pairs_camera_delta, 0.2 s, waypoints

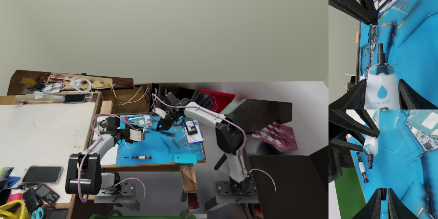R -32 106 965, -61 57 55, 34 -44 83, 8. L -129 126 981, 71 0 70, -1 100 2, 39. Camera 989, -2 -57 -82

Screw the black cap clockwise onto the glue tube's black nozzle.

R: position x=+2 y=+11 z=-8 rotation rx=-6.7 ry=-0.6 rz=-3.0 grip=-7 | L: grip=-39
